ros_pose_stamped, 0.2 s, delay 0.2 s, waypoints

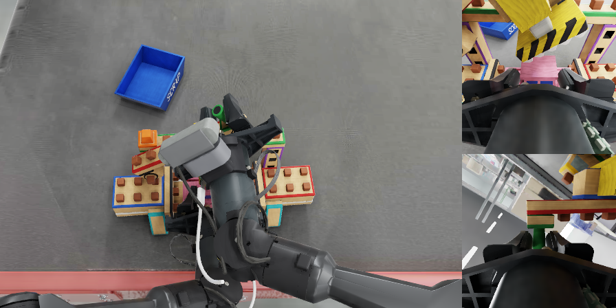R 345 -19 306, 98 9 -16, -17 82 -54, 18. L 296 -11 111, 89 -2 -46, 0 -100 4, 52. Camera -6 -4 840, 46 -5 -88, -4 -100 3
right_pose: {position: {x: 0.3451, y: -0.0186, z: 0.3055}, orientation: {x: -0.252, y: 0.718, z: -0.156, w: 0.630}}
right_gripper: {position: 0.0179}
left_pose: {position: {x: 0.2959, y: -0.0111, z: 0.1109}, orientation: {x: 0.854, y: 0.009, z: 0.520, w: 0.019}}
left_gripper: {position: 0.0519}

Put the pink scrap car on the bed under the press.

right_pose: {position: {x: 0.3448, y: -0.0186, z: 0.3060}, orientation: {x: -0.252, y: 0.718, z: -0.153, w: 0.631}}
right_gripper: {position: 0.0159}
left_pose: {position: {x: 0.3021, y: 0.0006, z: 0.1205}, orientation: {x: 0.842, y: 0.019, z: 0.540, w: 0.003}}
left_gripper: {position: 0.0492}
